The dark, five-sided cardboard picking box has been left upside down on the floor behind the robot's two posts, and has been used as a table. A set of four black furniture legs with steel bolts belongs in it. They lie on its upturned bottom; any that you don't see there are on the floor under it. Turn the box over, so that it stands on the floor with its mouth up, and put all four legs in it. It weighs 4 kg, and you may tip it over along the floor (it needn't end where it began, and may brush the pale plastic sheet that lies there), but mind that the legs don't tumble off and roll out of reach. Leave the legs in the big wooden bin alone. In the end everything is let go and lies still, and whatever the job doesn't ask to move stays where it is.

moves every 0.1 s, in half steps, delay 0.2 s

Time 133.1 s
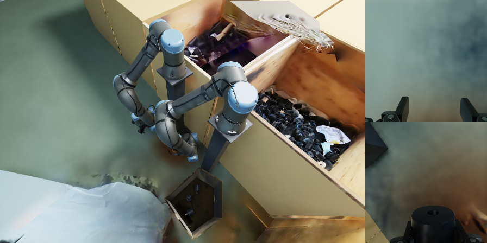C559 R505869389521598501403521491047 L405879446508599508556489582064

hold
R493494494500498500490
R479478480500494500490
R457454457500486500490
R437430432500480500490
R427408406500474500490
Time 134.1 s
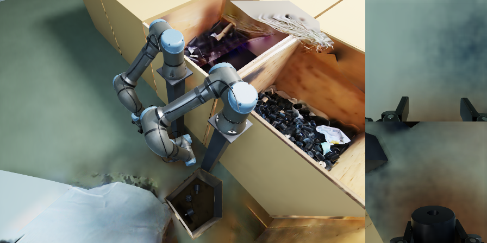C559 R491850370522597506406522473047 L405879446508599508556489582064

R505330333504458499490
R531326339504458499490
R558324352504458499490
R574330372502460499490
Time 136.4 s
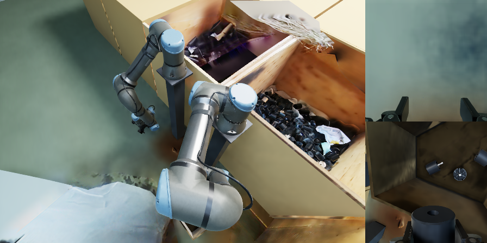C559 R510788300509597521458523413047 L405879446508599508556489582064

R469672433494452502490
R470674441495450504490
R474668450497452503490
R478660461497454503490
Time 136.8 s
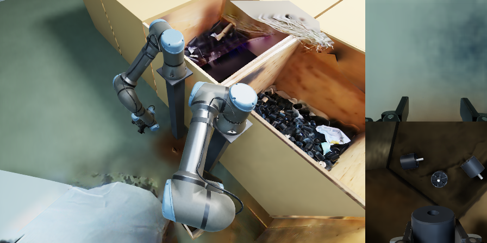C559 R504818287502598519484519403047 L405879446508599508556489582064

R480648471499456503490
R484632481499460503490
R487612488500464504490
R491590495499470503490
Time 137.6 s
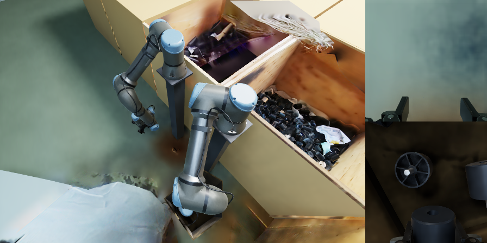C559 R497862277491599514529516406047 L405879446508599508556489582064

hold
R501502504
R501502504
hold
hold
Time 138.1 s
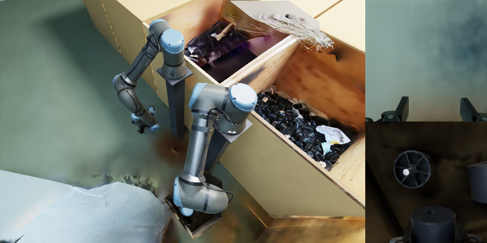C559 R497863277490598514531517406047 L405879446508599508556489582064

hold
R501510502
R501522502
R500530500
R500530500
R500524500
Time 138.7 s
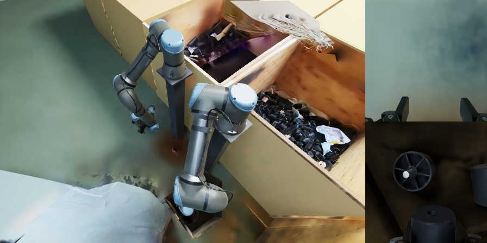C559 R497865278490598514531517406047 L405879446508599508556489582064

R501518502
R500512500
R500510500
R499506498502500499518
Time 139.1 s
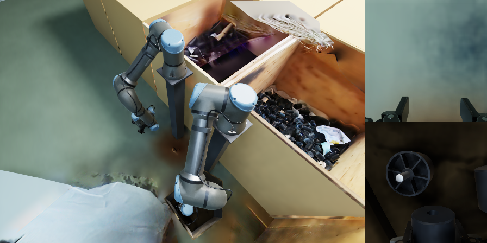C559 R497870278490598514531517406047 L405879446508599508556489582064

R500502500502500499518
R500500500502500499518
R499498496500500500515
R499498496
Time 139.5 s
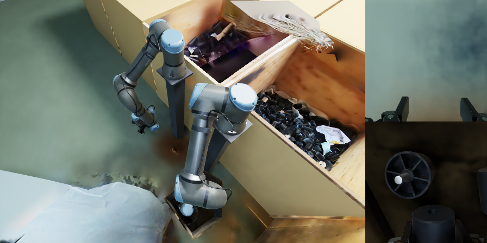C559 R498871278490598515531518407056 L405879446508599508556489582064

R499498496
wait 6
R500486500
R500470500
R500428500
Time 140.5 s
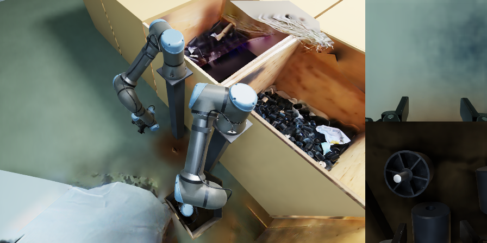C559 R497870278490598515531518407065 L405879446508599508556489582064

R499398498
R511374500
R522374500
R531374503
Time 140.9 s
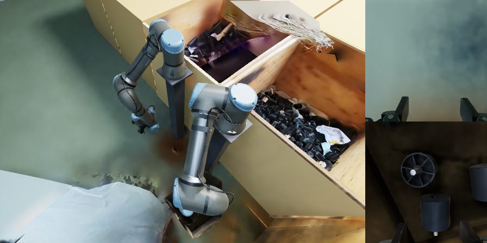C559 R498857278490598516531518407065 L405879446508599508556489582064

R530374501
R529372503
R529372503
R529372503
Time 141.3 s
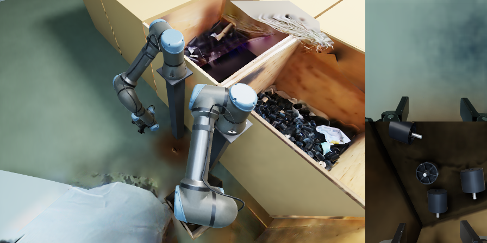C559 R502834279490598516531518407065 L405879446508599508556489582064

R530374501
R531372503
R530372501
R530372501
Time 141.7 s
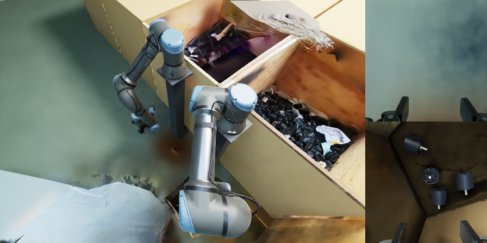C559 R507810279490598516531518407065 L405879446508599508556489582064

R530372501
R520420501
R509466501
hold
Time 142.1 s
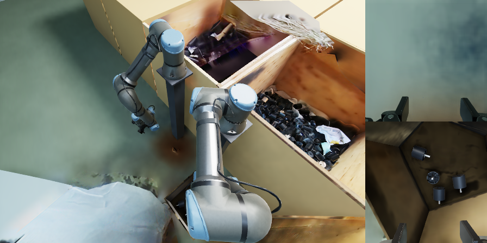C559 R513788280490598515531518407065 L405879446508599508556489582064

hold
hold
hold
hold
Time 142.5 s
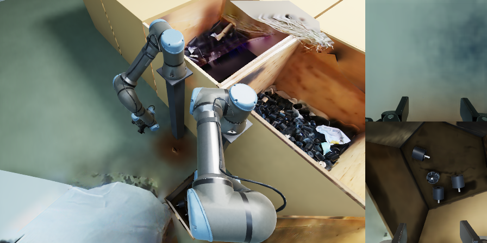C559 R513785280490598515531518407065 L405879446508599508556489582064

hold
hold
hold
hold
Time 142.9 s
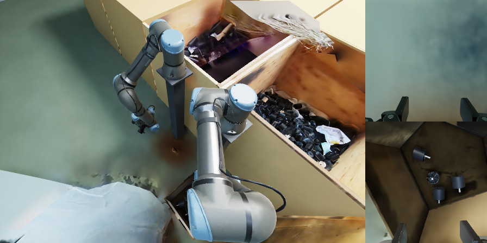C559 R513785280490598515531518407065 L405879446508599508556489582064

hold
hold
hold
hold
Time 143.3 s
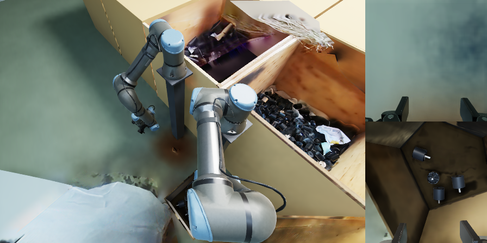C559 R513786280490598515531518407065 L405879446508599508556489582064

hold
hold
hold
hold
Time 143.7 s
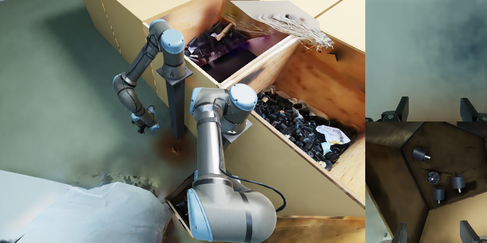C559 R513786280490598515531518407065 L405879446508599508556489582064

done
